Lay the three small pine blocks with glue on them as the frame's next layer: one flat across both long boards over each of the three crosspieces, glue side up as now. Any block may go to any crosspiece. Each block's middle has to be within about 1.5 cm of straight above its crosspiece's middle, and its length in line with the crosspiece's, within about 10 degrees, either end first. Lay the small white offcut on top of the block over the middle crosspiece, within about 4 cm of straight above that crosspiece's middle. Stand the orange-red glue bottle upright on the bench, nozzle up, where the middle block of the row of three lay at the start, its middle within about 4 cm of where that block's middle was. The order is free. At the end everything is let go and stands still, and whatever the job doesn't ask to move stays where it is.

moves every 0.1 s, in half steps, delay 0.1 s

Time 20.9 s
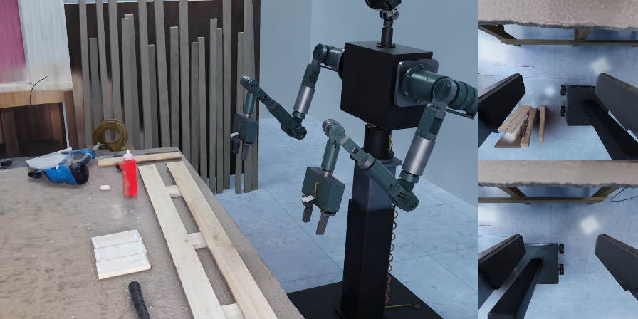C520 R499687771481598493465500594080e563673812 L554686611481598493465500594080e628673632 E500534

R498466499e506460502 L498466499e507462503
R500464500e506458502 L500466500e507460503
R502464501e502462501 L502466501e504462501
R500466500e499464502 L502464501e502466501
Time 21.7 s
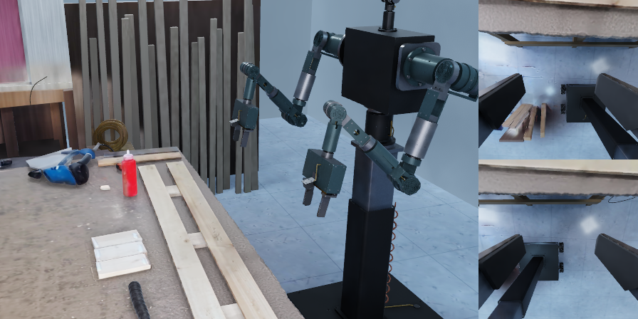C520 R499673771481598493465500594080e563659812 L554672611480598493465500594080e628659632 E500534

R500466500e500464500 L500466500e500466500
R500474500e500472500 L500472500e500474500
R500488500e500486500 L500486500e500488500
Re502494501 Le504494501
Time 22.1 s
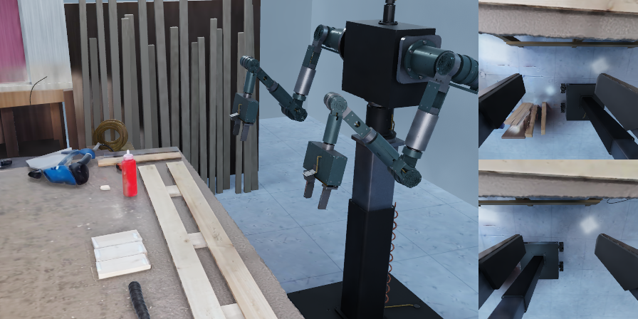C520 R499667771481598493465500594080e563654812 L554666611481598493465500594080e628654632 E500534

Re504494501 Le504496501
Re502494501 Le504496501
Re501494503 Le504496501
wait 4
E500607
E500607
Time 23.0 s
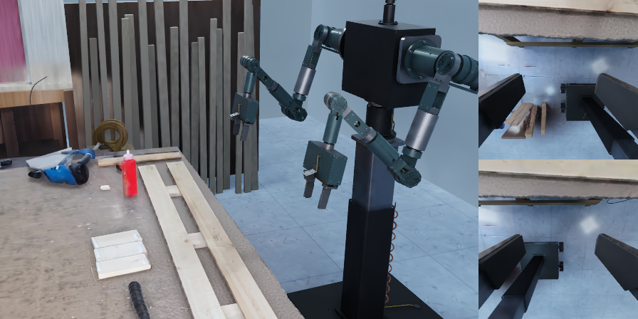C520 R499667771481598493465500594080e562654812 L554666611481598493465500594080e628654632 E500536

E500559
E500513
hold
hold
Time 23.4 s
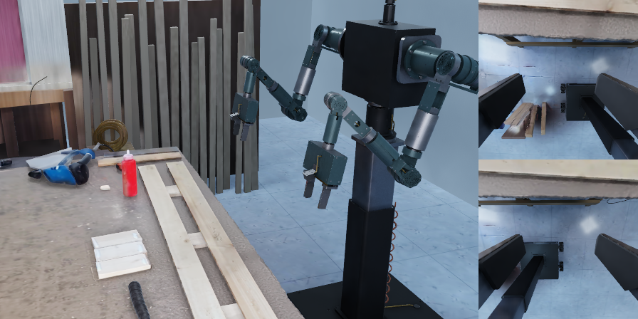C520 R499667771481598493465500594080e562654812 L554666611481598493465500594080e627654632 E500555

B505501499
B510502499
B515503499
B518503499
B519504499
B519504499
